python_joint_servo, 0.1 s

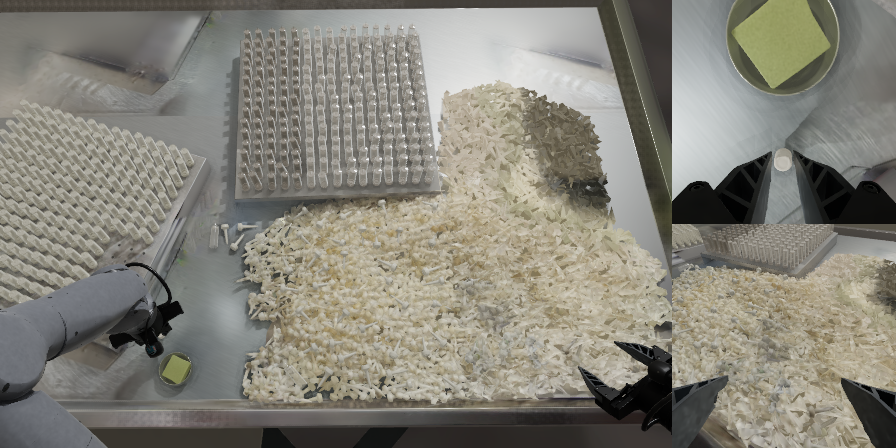R joints -5 40 -5 -99 62 11 63, 252 -491 205, 69 43 -59, 50 -86 -4, 82. L joints 135 55 -88 -107 -2 -21 -23, 345 329 22, 1 0 -100, -50 87 0, 16. Camera 66 -44 1157, 42 0 -91, 0 -100 -1
right.servo_j([-0.081, 0.702, -0.082, -1.723, 1.076, 0.186, 1.106])
right.gripper.move(0.082)
left.servo_j([2.359, 0.960, -1.541, -1.866, -0.034, -0.367, -0.402])
left.gripper.move(0.016)

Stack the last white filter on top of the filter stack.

left.gripper.move(0.023)
